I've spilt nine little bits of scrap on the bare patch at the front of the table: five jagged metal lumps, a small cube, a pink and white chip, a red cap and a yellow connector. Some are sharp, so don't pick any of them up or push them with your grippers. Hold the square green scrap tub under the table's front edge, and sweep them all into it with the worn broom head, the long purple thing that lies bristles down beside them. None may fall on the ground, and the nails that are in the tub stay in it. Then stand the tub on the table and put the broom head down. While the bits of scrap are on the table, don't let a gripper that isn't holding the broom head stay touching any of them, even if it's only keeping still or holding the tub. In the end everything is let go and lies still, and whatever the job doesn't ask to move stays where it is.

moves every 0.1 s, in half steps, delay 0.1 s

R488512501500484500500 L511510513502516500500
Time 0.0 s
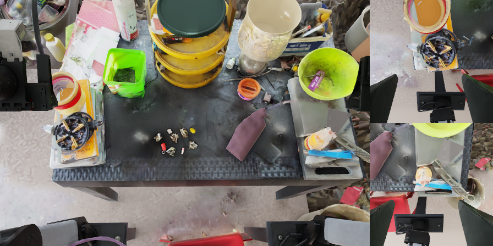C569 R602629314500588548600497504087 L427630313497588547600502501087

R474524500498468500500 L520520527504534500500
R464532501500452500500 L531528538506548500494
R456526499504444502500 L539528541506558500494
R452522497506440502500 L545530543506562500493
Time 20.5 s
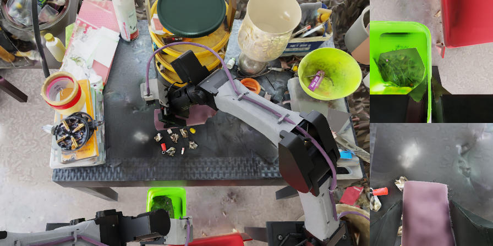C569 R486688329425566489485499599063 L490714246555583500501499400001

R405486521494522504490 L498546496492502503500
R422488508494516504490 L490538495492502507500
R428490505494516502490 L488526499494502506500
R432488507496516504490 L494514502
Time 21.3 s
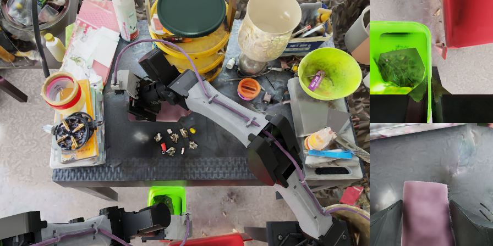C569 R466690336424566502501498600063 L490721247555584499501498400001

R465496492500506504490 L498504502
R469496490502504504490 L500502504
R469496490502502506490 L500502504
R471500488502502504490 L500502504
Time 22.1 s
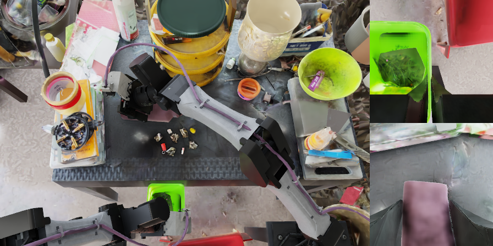C569 R461691337424565509505492600063 L489722249554584499501498400001

R489506483 L506500498
R487504483 L506498498
R487504481 L508496499
R489504483 L508496501
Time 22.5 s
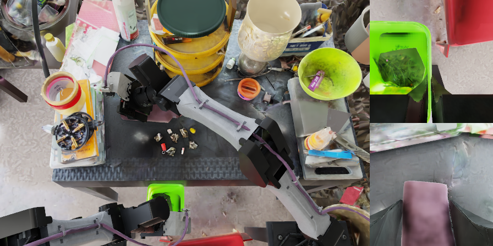C569 R460692337424565510506492600063 L489722249554584497501497400001

R491502487 L508496501
R495500492 L508496503
L508496503
L504498502
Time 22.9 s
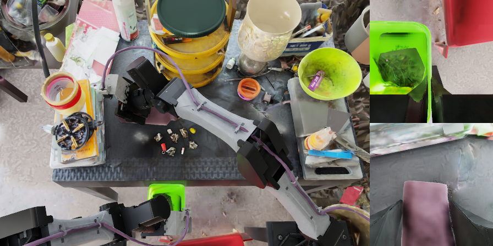C569 R459692335424565509506494600063 L490722249554584497500496400001

hold
hold
hold
hold
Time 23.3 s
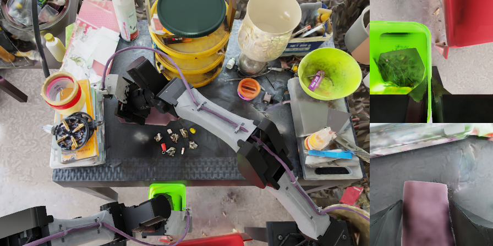C569 R459692335424565508506494600063 L490722249554584497500496400001

hold
hold
R500518502500500502490
R498536504502500504490
R502544500
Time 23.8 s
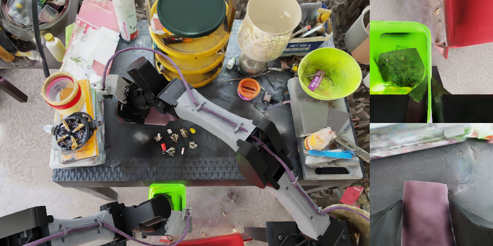C569 R458693335423563508505494600063 L490722249554584497500496400001

R506542500
R504528500
R504522500
R508522493
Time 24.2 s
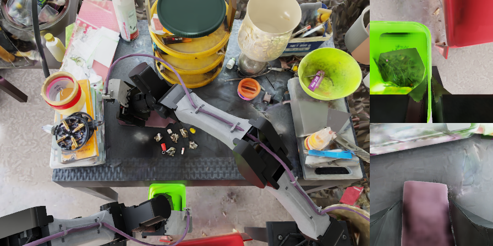C569 R458698336422562508505493600063 L490722249554584497500496400001

R509524487498500496490
R510524471496498494490
R511524457496498494490
R510524437495496492490
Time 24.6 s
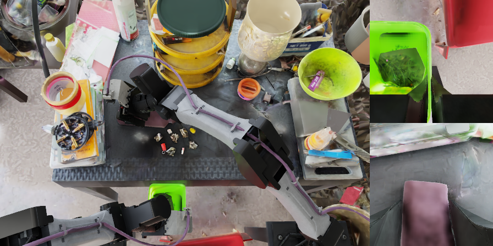C569 R457698336420559509505491599063 L490722249554584497500496400001

R510524419493494490490
R507524407493496490490
R505522405493498490490
R507520407491500489490
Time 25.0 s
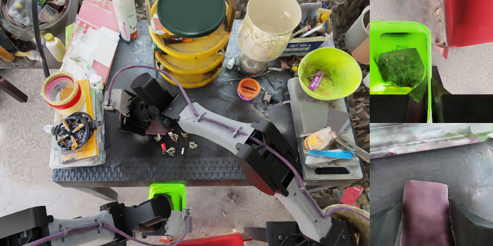C569 R458697329419558508503490599063 L490722249554584497500496400001

R508518411493500488490
R508516421493502490490
R509514429495502492490
R510514437495502492490
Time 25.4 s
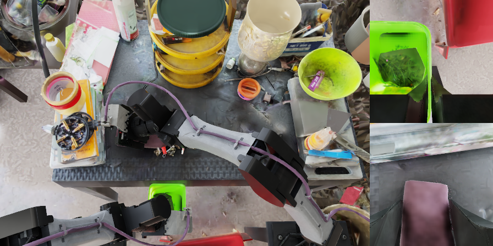C569 R457697317419558506501491600063 L490722249554584497500496400001

R511514451495502490490
R511514457495502490490
R511512459495502492490
R511512457495502492490
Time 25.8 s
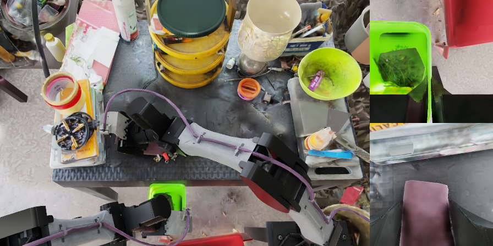C569 R457697312419558506501492600062 L490722249554584497500496400001

R509512455495502492490
R509510457495500492490
R509510457497500492490
R509510459497500492490
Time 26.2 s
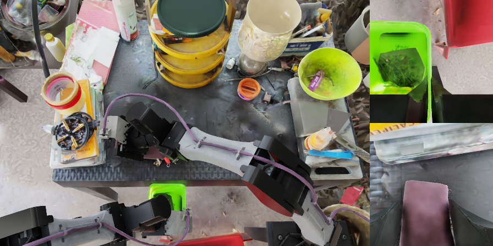C569 R457697309419558506502492600062 L490722249554584497500496400001

R510510465497500492490
R508512471495500492490
R508512477495500492490
R508510477497500492490
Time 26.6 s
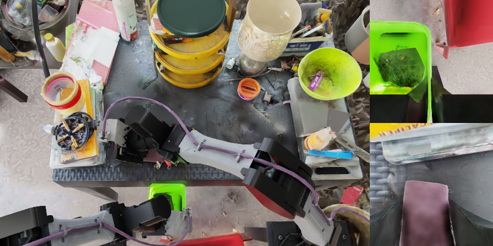C569 R457697307419559506502492600062 L490722249554584497500496400001

R508510477497500492490
R508510477497500492490
R509510479498500494490
R507510485
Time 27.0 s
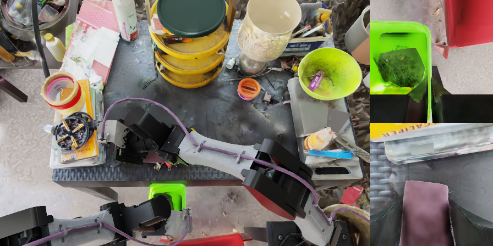C569 R457697306420560506502492600062 L490722249554584497500496400001

R507510491
R506510498
R506510498
R504510500
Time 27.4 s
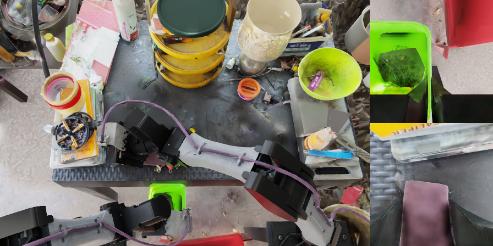C569 R458697304420560506502493600062 L490722249554584497500496400001

R504508500
R504508500
R504508500
R504508500
R502508502
R502508502
R502508502
R502508502
R502508502
R502508500
R502506502
R501506486 L506500500
R502506470 L514500499
R503506454 L516500501
R500504442498502498490 L516502499
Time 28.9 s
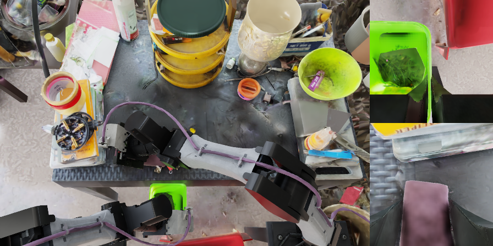C569 R458697303420559508503491600062 L491722250554584497501496400001

R497504434 L510500499
R495506432494500498490 L508500499
R495506430494500500490 L504500498
R495506430492500501490 L504500498
